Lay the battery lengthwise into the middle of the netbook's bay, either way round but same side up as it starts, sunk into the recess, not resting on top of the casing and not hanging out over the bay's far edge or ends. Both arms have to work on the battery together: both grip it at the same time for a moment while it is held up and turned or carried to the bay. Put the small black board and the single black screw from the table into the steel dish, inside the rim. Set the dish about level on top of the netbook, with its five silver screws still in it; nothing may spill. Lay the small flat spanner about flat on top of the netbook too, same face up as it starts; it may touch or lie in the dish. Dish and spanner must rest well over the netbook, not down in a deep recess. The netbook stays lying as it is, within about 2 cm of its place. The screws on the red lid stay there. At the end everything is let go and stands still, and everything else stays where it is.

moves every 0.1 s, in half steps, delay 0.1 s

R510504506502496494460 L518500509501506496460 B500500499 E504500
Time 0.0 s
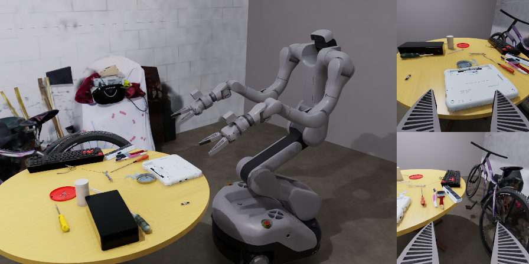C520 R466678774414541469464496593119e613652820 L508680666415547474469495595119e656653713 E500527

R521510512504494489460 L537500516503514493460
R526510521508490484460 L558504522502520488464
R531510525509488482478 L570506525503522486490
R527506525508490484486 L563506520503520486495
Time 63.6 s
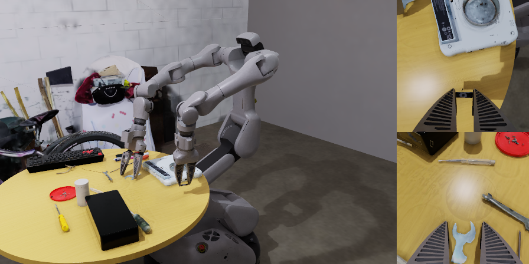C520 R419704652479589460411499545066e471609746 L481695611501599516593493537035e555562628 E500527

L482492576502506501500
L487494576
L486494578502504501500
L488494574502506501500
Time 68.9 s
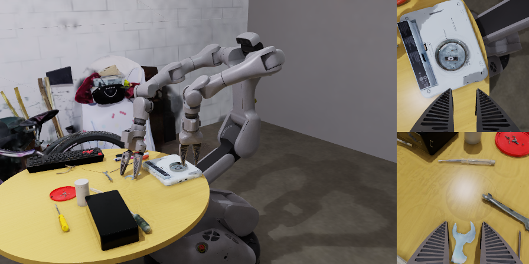C520 R419704652479589460411499545066e471609746 L486686640502599516596494526048e565554627 E500527

L501496498
hold
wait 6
R503502499498502499500
R503504499
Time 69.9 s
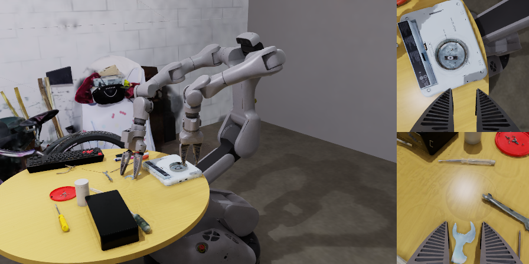C520 R419704652479589460411499546066e471609746 L487685639501599516596494526048e566554627 E500527

R504504498
R504504498
R504502498
R502502497
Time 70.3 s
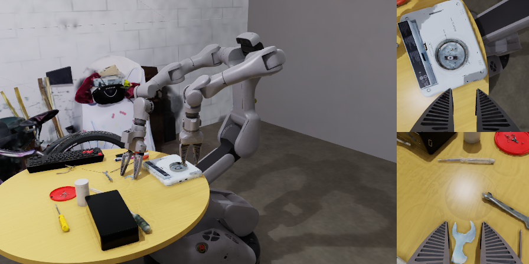C520 R419705652479589460411499546066e471610746 L487685639501599516596494526048e566554627 E500527

R502502497
R502502497
R501504498
R501504498
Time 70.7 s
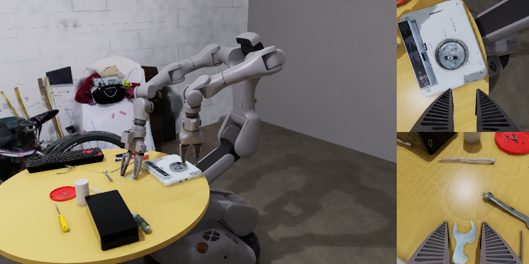C520 R420705652479589460411500546066e471610746 L487685639501599516596494526048e566554627 E500527

R501506498
R500500500
hold
hold
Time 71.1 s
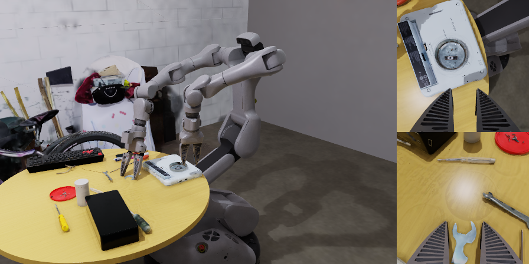C520 R419705652479589460411500546067e471610746 L487685639501599516596494526048e566554627 E500527

hold
R501504498500500500495
R501506498500500500495
R500506500500500500495
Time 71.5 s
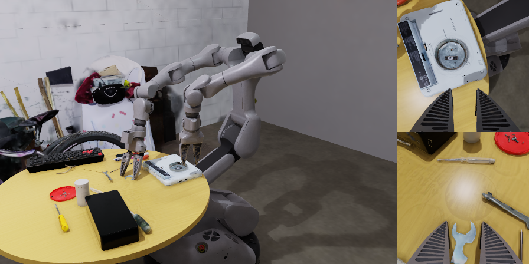C520 R419705652479589460411500546064e471610746 L487685639501599516596494526048e566554627 E500527

R501502503500500500495
R501502503500500500495
R498502503500500500495
R501502503501500498495
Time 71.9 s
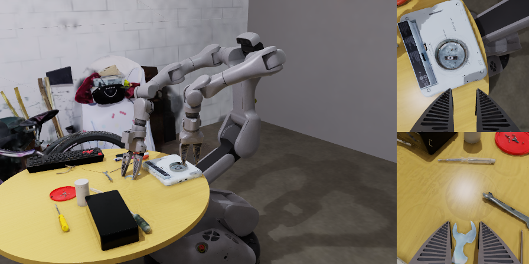C520 R420705652478589460411499546056e471610747 L487685639501599516596494526048e566554627 E500527

R500502500501502498495
R500502500500500500495
R503502499500500500495
R502502501500500500495
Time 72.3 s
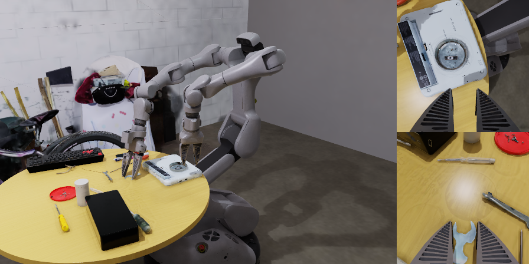C520 R420705652479589460411500546048e471610747 L487685639501599516596494526048e566554627 E500527

R500502500500500500495
R500502500500500500495
R500502500501500498495
R500502500500500500495
